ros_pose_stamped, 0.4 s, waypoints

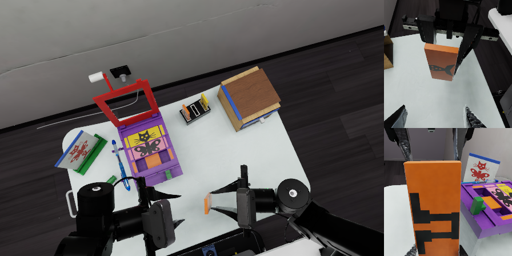R 249 -51 168, 33 92 -19, 94 -31 12, 33. L 265 40 218, -11 -87 -48, -98 18 -12, 51. Camera 303 -3 807, 21 -9 -97, -34 -94 1
right_pose: {position: {x: 0.2492, y: -0.0510, z: 0.1678}, orientation: {x: -0.602, y: -0.484, z: -0.541, w: 0.333}}
right_gripper: {position: 0.0330}
left_pose: {position: {x: 0.2653, y: 0.0401, z: 0.2184}, orientation: {x: 0.527, y: -0.680, z: 0.363, w: 0.359}}
left_gripper: {position: 0.0507}

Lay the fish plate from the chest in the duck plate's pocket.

right_pose: {position: {x: 0.2299, y: -0.0282, z: 0.1862}, orientation: {x: -0.535, y: -0.478, z: -0.580, w: 0.385}}
right_gripper: {position: 0.0222}
left_pose: {position: {x: 0.2356, y: 0.0313, z: 0.2367}, orientation: {x: 0.465, y: -0.663, z: 0.405, w: 0.426}}
left_gripper: {position: 0.0519}
